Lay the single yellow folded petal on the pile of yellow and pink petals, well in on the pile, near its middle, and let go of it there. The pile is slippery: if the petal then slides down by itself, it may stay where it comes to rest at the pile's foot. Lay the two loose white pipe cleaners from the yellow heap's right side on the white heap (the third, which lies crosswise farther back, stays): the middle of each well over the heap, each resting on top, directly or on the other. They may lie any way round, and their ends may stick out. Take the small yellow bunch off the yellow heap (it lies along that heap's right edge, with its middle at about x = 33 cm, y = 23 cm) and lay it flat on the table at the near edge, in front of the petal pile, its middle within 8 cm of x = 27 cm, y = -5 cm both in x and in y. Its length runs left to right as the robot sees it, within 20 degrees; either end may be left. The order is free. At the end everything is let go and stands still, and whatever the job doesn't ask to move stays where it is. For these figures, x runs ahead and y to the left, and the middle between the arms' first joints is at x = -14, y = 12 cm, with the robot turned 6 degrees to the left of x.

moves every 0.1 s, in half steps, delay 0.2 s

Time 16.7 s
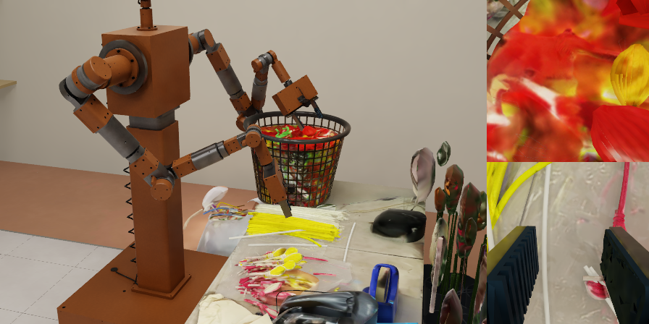C521 R536703669539592497495499400031e437670660 L566659771553582479424535445088e511664826

hold
hold
hold
R502508501e503498499
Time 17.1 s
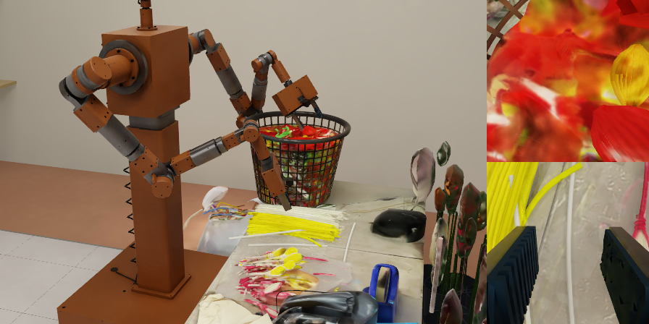C521 R536701674540592500497501400031e437669663 L566659771553582479424535445088e511664826

R509530500499500506500e509496495
R514558498498500513500e521490493
R517576497499500515500e528488489
R512588497500500518500e529486485
R507592495499500520500e532484484
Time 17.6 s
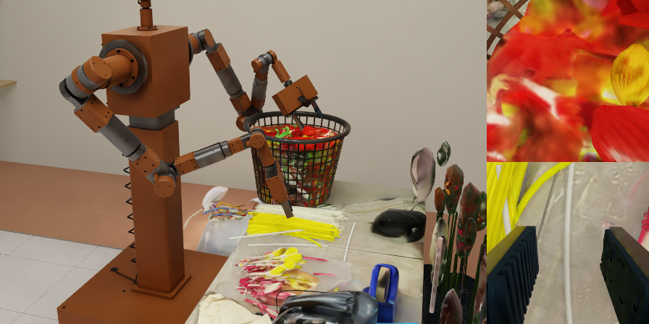C521 R538710674535594499497500400031e439668662 L566659771553582479424535445088e511664826

R499590493500500518500e532482484
R494578495501500516500e527484486
R491560496502502514500e523486489
R495534497500502509500e516490494
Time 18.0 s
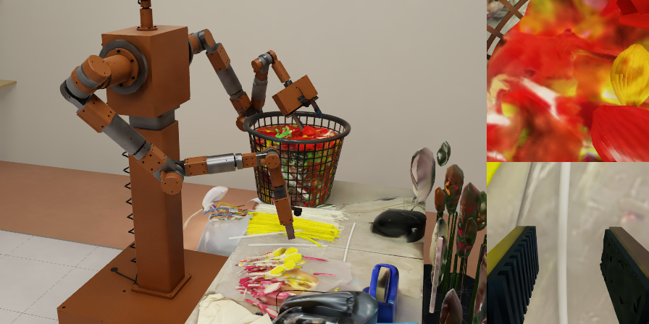C521 R539732673521598499497500400031e445665659 L566659771553582479424535445088e511664826

R498512499e505496498
hold
hold
hold
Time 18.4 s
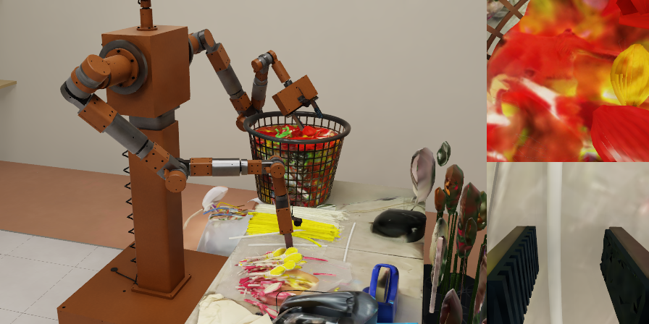C521 R538736673517599499496500400031e448663658 L566659771553582479424535445088e511664826

hold
R501506498
R503512499
R500508500500500500468
R499502502500500500468
R500502500500500500478
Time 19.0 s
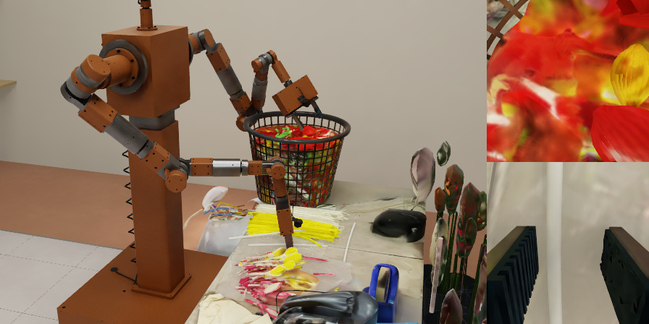C521 R539737673517599499497500400026e448663658 L566659771553582479424535445088e511664826

R500500500500500500491
hold
hold
hold
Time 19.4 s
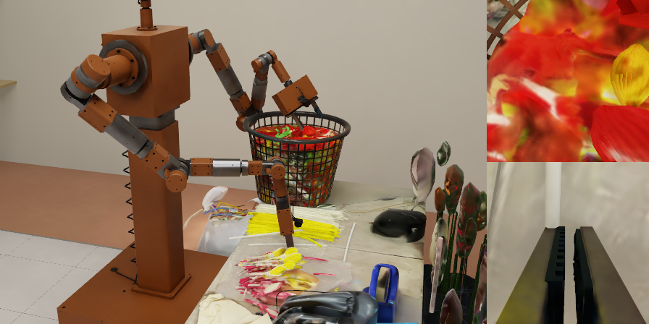C521 R539737673517599500496500400004e448663657 L566659771553582479424535445088e511664826

R499494488
R499486479
R499484475
R501482476
R502488483
R502484496503500499496
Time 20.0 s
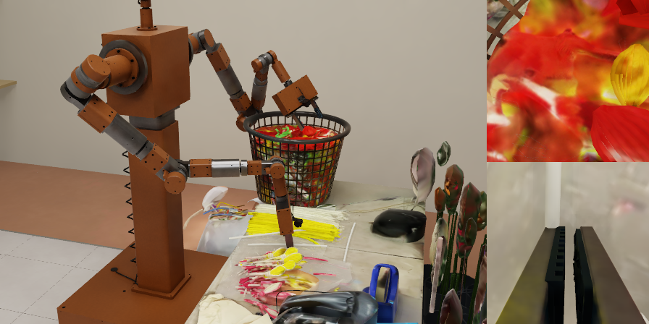C521 R538735669517599499496500400004e448664656 L566659771553582479424535445088e511664826

R502476505
R505474507503502499496
R505474509503502499496
R505472509504502497496
